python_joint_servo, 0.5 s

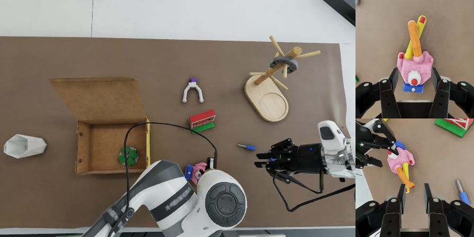R joints 32 -20 -30 -137 29 114 -61, 421 -267 188, -9 60 -79, 77 -47 -44, 28. L joints -47 15 -13 -106 -1 125 40, 356 -122 95, -4 -10 -99, -100 9 3, 59. Camera 462 0 751, 15 -2 -99, 1 -100 2
right.servo_j([0.552, -0.355, -0.526, -2.393, 0.509, 1.985, -1.067])
right.gripper.move(0.028)
left.servo_j([-0.814, 0.266, -0.228, -1.853, -0.014, 2.184, 0.698])
left.gripper.move(0.059)

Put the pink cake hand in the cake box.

right.servo_j([0.550, -0.250, -0.556, -2.190, 0.495, 1.841, -1.030])
left.servo_j([-0.832, 0.255, -0.216, -1.831, 0.076, 2.086, 0.716])
left.gripper.move(0.060)
